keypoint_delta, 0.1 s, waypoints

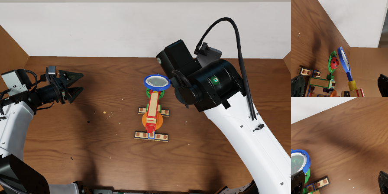R 151 409 292, 36 68 64, 86 2 -51, 79. L -263 499 349, 71 32 62, 32 -94 11, 79. Camera 754, -2 87 49, 100 2 0

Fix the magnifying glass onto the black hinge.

R506514508505504498511497491 L500500500502497500498505500
